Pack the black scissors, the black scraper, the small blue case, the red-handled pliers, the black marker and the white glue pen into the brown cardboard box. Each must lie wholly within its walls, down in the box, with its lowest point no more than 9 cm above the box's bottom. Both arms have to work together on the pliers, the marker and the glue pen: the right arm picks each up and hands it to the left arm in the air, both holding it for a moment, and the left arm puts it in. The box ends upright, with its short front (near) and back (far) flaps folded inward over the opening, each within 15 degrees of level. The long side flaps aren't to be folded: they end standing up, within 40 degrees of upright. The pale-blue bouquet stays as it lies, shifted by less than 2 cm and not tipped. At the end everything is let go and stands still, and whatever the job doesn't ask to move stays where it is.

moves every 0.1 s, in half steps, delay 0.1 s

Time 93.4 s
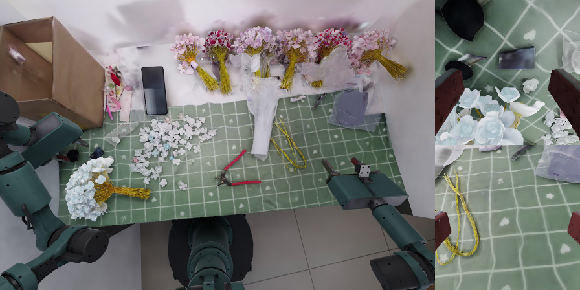C579 R597642268493565575600503506087e616619146 L396649273503600496575500566060e418616219

L498506496
hold
hold
L508520501496496496500
L518538503493492493500
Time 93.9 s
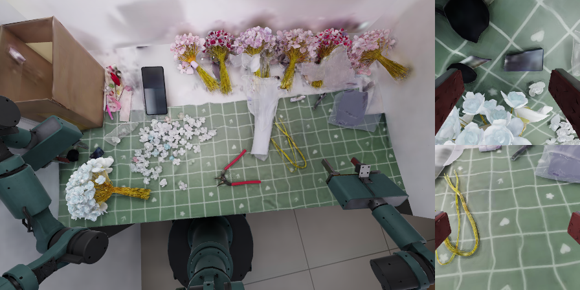C579 R597642268493565575600503506087e616619146 L395652273504600495574500568060e418617218

L524552504489490489500
L528560504487488487500
L520548502493492493500
L510536501496498496500
